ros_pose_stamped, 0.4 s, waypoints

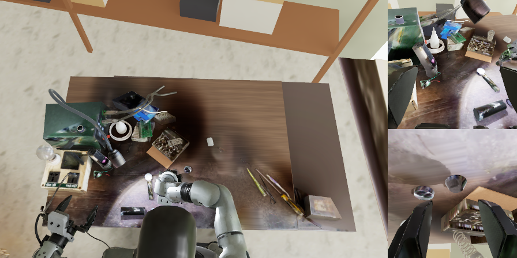R 304 47 52, 44 -8 -89, 18 98 0, 43. L 154 295 219, 92 -29 -27, -29 -96 5, 82. Camera 21 -31 1145, 40 1 -92, 7 -100 2
right_pose: {position: {x: 0.3038, y: 0.0467, z: 0.0516}, orientation: {x: 0.087, y: 0.969, z: -0.020, w: 0.231}}
right_gripper: {position: 0.0431}
left_pose: {position: {x: 0.1543, y: 0.2952, z: 0.2186}, orientation: {x: 0.790, y: -0.103, z: 0.594, w: 0.109}}
left_gripper: {position: 0.0818}

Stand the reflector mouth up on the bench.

right_pose: {position: {x: 0.3199, y: 0.0436, z: 0.0104}, orientation: {x: 0.051, y: 0.971, z: -0.016, w: 0.235}}
right_gripper: {position: 0.0421}
left_pose: {position: {x: 0.1543, y: 0.2954, z: 0.2186}, orientation: {x: 0.790, y: -0.103, z: 0.594, w: 0.109}}
